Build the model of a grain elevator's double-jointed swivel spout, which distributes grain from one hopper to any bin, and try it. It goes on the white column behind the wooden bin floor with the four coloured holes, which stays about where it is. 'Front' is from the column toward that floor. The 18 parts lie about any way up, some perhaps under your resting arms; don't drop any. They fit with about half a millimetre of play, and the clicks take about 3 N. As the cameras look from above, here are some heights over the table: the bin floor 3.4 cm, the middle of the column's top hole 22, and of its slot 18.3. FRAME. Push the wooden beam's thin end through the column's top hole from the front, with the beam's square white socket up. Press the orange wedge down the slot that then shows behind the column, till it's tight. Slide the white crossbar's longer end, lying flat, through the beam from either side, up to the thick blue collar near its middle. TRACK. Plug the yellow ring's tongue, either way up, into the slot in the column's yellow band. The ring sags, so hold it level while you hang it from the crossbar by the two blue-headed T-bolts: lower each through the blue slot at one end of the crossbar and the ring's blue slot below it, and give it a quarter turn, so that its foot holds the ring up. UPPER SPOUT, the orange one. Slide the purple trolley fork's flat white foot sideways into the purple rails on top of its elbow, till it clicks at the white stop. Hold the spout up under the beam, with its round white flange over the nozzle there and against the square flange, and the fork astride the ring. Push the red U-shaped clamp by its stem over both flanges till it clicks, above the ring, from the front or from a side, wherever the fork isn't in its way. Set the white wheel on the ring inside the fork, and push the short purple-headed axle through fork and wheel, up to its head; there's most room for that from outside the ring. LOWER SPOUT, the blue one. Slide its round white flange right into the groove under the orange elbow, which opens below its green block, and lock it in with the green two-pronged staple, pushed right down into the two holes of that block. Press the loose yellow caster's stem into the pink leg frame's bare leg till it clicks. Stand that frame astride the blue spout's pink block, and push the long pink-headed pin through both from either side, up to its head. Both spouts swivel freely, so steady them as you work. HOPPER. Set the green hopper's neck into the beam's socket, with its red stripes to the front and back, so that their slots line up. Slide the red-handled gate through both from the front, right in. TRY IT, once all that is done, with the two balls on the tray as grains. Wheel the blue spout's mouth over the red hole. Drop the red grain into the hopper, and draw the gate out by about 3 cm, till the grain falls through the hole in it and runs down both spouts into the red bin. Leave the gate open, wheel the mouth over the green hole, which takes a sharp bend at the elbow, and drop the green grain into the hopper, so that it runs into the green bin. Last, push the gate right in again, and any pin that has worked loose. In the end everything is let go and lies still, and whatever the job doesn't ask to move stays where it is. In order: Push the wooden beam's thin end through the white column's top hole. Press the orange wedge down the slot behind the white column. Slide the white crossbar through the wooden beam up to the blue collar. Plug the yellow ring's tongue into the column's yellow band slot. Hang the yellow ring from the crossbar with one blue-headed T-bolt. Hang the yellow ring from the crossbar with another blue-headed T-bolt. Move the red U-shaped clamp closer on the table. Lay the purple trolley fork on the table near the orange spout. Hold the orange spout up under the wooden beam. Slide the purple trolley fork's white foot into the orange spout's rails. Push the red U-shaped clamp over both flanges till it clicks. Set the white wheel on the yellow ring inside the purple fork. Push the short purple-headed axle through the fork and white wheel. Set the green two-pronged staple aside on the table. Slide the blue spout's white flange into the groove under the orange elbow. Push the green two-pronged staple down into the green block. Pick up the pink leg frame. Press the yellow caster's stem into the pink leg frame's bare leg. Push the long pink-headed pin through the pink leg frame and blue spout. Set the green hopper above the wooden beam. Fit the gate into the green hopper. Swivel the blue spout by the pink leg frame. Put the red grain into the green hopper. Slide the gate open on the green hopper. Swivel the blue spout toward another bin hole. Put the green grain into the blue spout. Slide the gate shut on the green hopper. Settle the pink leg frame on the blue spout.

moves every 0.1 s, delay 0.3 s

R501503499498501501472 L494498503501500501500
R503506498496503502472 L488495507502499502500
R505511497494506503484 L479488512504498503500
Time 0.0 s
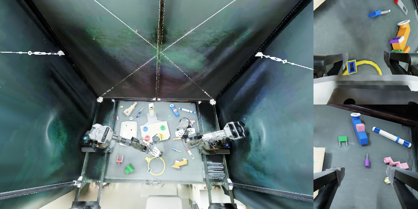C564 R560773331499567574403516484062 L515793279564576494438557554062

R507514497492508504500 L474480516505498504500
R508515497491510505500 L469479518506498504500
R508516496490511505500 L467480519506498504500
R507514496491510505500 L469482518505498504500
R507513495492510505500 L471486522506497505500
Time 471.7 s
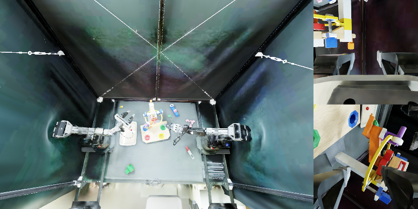C564 R525765334417546532553583518045 L456747352559524577579502439038

R522515518499495486500
R524515516497495486500
R527515516497494484500
R524513516497496486500
R525514517496496485500
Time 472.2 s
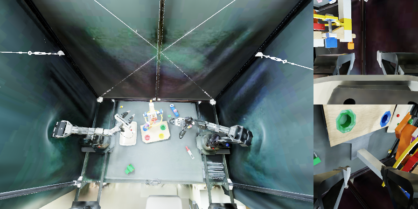C564 R535770344428566523569566528045 L456747352559524577579502439038

R526515518495495482500
R528518524492495479500
R526517526491495478500
R521518529491497478500
R516518529491497478500
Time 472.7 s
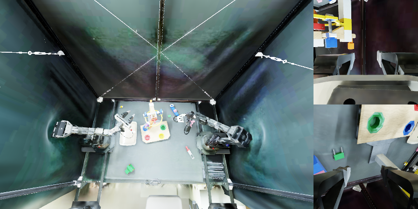C564 R546773351444581515580550533045 L456747352559524577579502439038

R501519530493499480500
R488522530494500482500
R484522525495500486500
R482522520496500487500
R483522517497501488500
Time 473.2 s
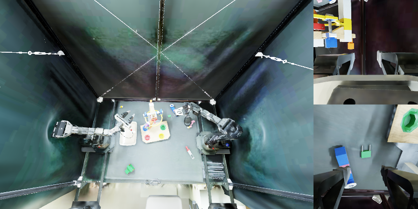C564 R551779364471595505590526534045 L456747352559524577579502439038

R485521514498501490500
R488519511498500491500
R491516508498500493500
R493514506498500494500
R494512505498501496500
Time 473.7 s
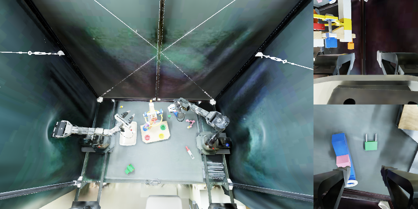C564 R544786374487599503594511533045 L456747352559524577579502439038

R496512503498501496500
R496510502498500497500
R496510500498500497500
R497510501498501497500
R497509501498501497500
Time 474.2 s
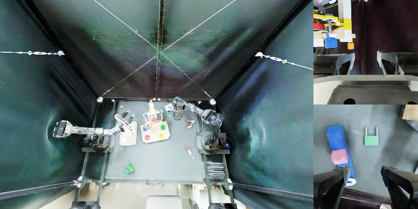C564 R541790378494600503594505532045 L456747352559524577579502439038

R498509500498500497500
R499508499498500497500
R500506498
R500505497
R500504497
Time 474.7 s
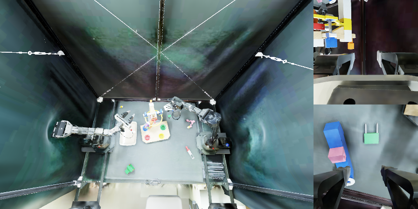C564 R539791379497600503595502532045 L456747352559524577579502439038

R500505498
R500504498
R500502498
R500501498
hold
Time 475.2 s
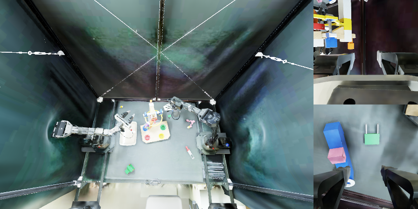C564 R539792379499600503595501532045 L456747352559524577579502439038

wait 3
R500505496
R500511492
R500520485
R501525481499498500500
R503523483
R504521488
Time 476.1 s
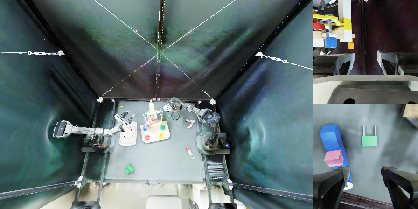C564 R539794377498600502595501532045 L456747352559524577579502439038

R504519491
R504518493
R504517493
R505515494
R505513496
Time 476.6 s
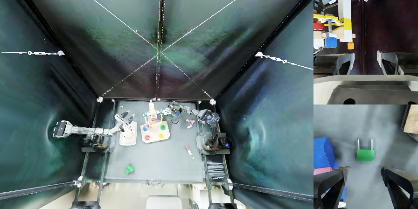C564 R538802372497600502594502533045 L456747352559524577579502439038

R505512496
R505511497
R504512497
R504511497
R505509497
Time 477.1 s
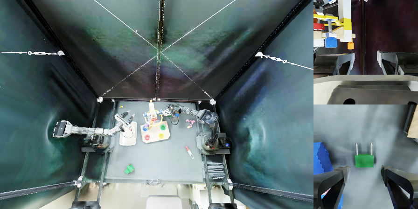C564 R538806372497600502594502533045 L456747352559524577579502439038

R506507496
R505505496
R505505497
R505505496
R503503498
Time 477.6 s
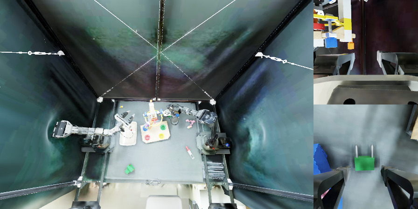C564 R538807372497600502594502533045 L456747352559524577579502439038

R502502499
R502502499
hold
hold
hold
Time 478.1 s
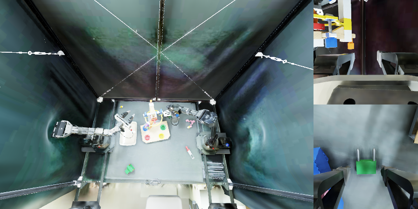C564 R539808371498600501594501533045 L456747352559524577579502439038

R499501500
R500502501
R499503500
R500504500
R500504500
R500500500
hold
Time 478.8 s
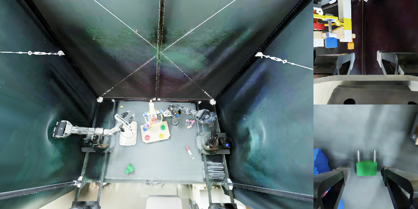C564 R539809371498600501594501533045 L456747352559524577579502439038

R500499500
R500499500
R499497500
R500497500
R499496500
R499497501
R499496501
R498497501
R498496501
R498497502
R497496502
R497497502
R497497502
R498497502
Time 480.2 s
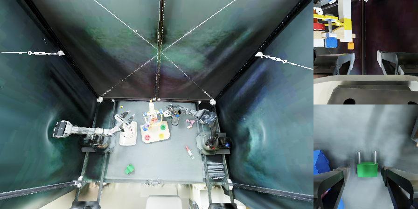C564 R540809371499600501594501533045 L456747352559524577579502439038

R498498501
R499498501
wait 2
R499499501501500501460
R499498500501500501460
R500500500501500500469
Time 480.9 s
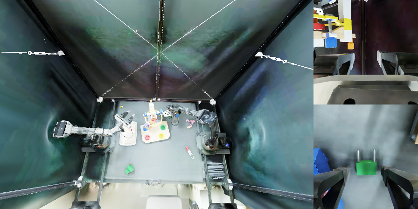C564 R539809371498600501594501533045 L456747352559524577579502439038

R501503499500500499474
R501502499500500500474
R501502499500500500474
R502502499
R503502499
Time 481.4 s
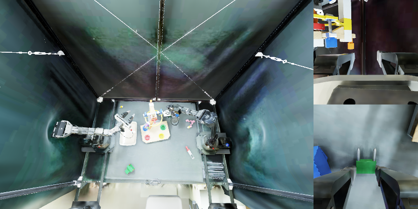C564 R538808371497600502594502533027 L456747352559524577579502439038

R502502499
R501501499
R501501499
R502501499
R501501499
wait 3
R501494499
R501487499
R501476496
R501466494
